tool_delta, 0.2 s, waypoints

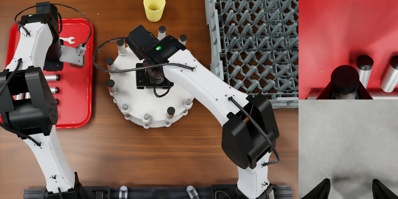R 8 797 303, -10 99 10, 100 10 2, 47. L -314 858 387, -22 98 -3, 6 -1 -100, 22. Camera 915, 0 95 30, 100 0 0

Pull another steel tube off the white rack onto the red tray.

R490513525493493500501 L482480511500490503488
